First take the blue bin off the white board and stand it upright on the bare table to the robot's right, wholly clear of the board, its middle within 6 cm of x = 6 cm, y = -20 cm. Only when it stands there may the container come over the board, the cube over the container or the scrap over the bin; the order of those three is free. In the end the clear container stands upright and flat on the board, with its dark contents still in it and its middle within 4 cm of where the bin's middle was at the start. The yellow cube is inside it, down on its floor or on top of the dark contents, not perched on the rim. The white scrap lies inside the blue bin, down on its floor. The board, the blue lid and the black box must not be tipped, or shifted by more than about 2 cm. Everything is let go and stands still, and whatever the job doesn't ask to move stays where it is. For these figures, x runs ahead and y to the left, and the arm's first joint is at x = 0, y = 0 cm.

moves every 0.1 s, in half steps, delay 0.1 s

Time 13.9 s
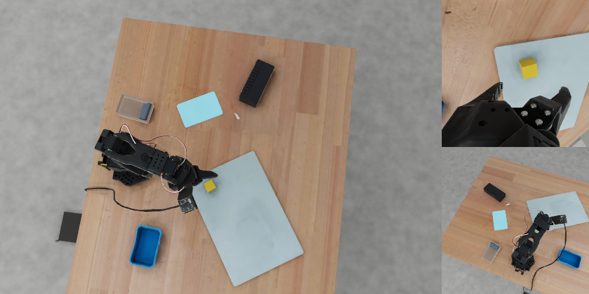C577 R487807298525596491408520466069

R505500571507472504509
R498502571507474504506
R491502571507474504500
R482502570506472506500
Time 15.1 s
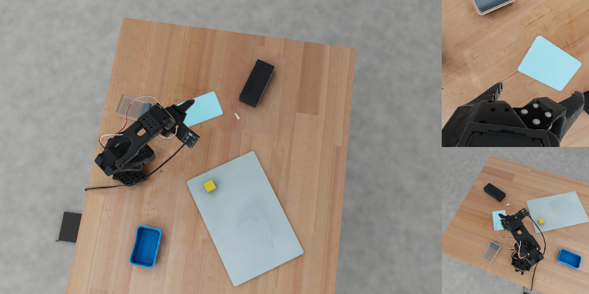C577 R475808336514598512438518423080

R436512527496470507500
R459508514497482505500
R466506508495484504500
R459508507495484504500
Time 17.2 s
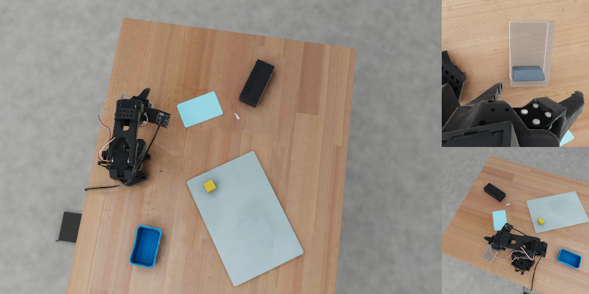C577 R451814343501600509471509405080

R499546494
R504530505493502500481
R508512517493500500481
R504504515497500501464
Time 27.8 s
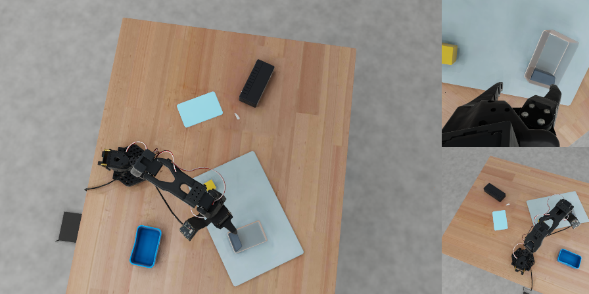C577 R503808275519598488434521572056

R485504529493462503500
R485504529493462503494
R488504528493462503500
R488504528493462503500
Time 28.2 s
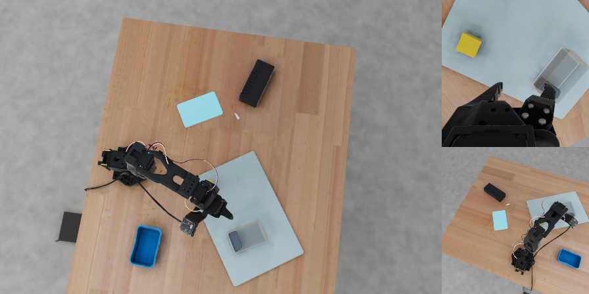C577 R500808281520597489415523548049

R488504525495464504500
R489504524493464503500
R489506524493462503500
R489506524493462503500
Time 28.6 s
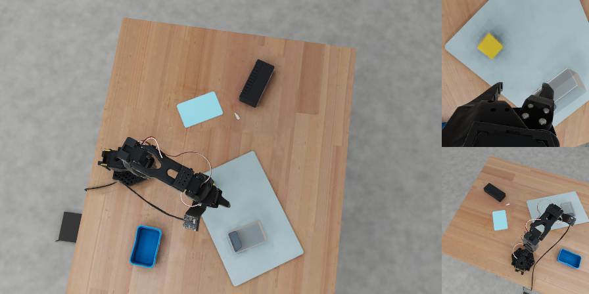C577 R498809285521597489406523527047

R492506523493462503500
R490506522493462503500
R490508522493464503500
R491506520493464503500
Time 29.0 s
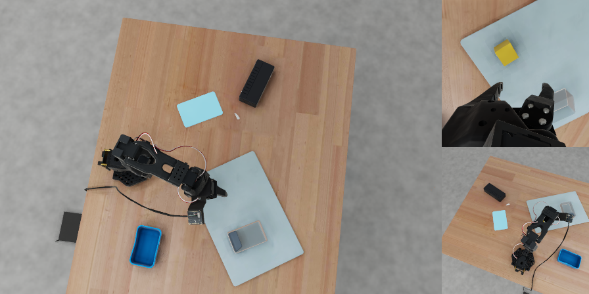C577 R496809290522597490403522496047

R491506520493464503500
R494506513496478502500
R495506511496480502500
R494506513494472501500
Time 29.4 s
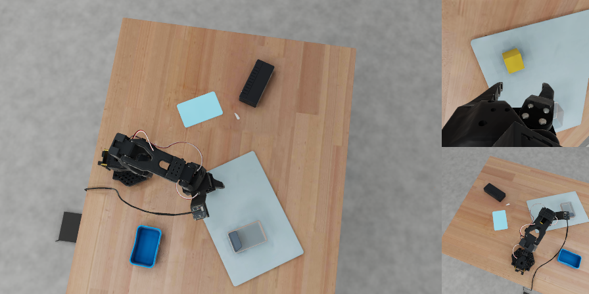C577 R495810293523597491405521478047

R494506513494474501500
R494504513494476501500
R494506513494472501500
R495506511496476502500
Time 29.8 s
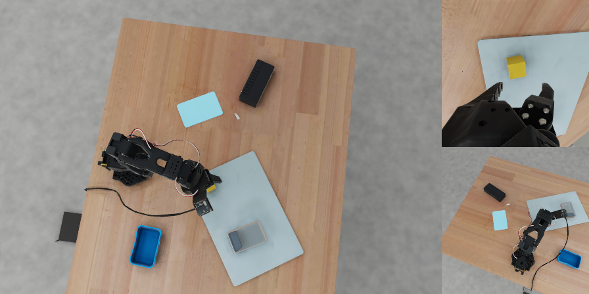C577 R494811295524597491411518459047

R497504508499488502500
R498504503
R498504503
R498502503
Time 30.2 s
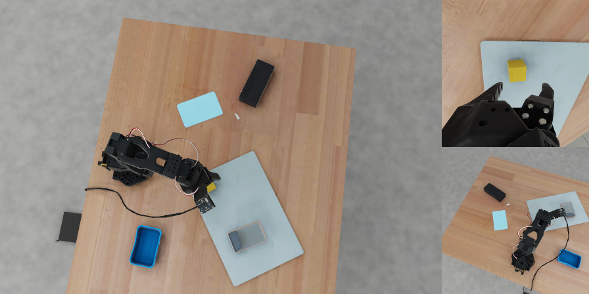C577 R493811296524597491414517453047

hold
hold
hold
hold
hold
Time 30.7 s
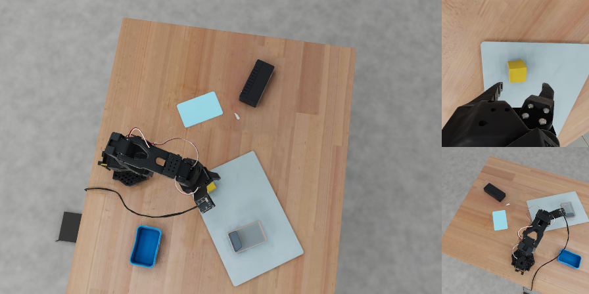C577 R493811296524597491414517452047

hold
R500516500
R502532501498498499500
R499540502
R494542501501498506500
R504526505504500505482
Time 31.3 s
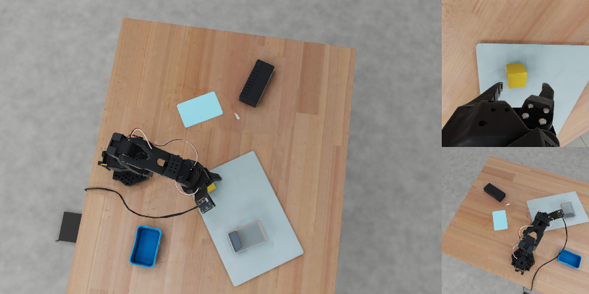C577 R494816296528595490415520450047

R514512512504500505482
R512504508503500502468
R506502502502502501477
R503502499502504501485
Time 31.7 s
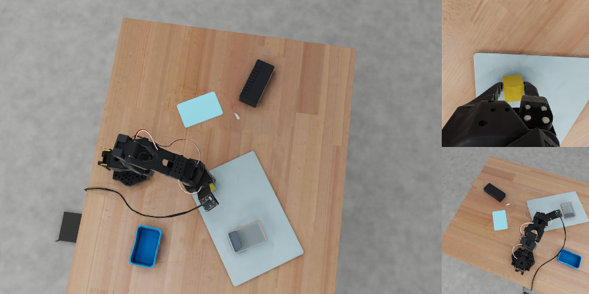C577 R494819298524597493416517448025

R503500499500504500485
R503502499500502500485
R503488499
R500476500
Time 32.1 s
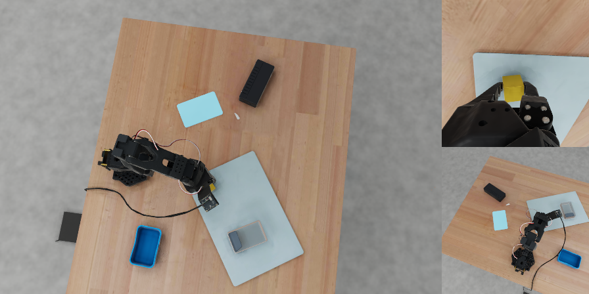C577 R495819298524597492416517449025

R501458498
R507442497
R507460497499502494490
R504484498
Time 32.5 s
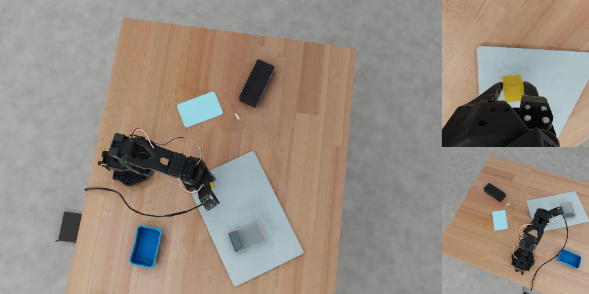C577 R494812298522597493415516449025

R501494498
R501494498
R503494499
R503494499
R501496498
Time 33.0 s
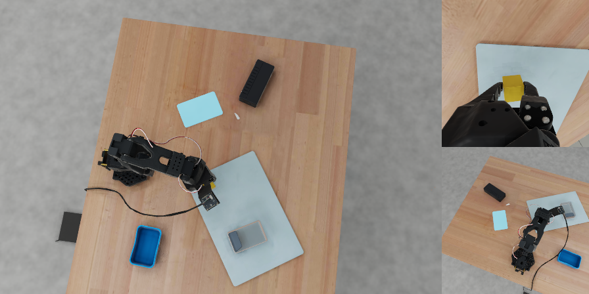C577 R495811298523597493415516449025

hold
hold
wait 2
R513492480498506496490
R526486457496514492490
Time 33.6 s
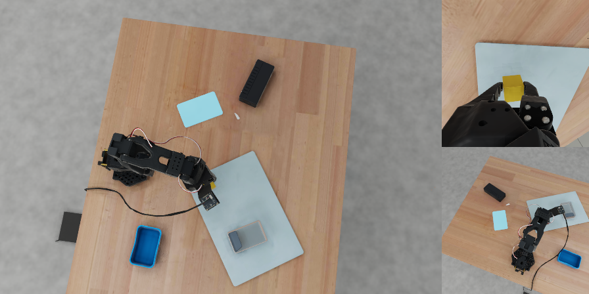C577 R495811298524597493415517449025

R535488444496516492490
R536494442496516495490
R539496442495512497490
R539500442497510498490
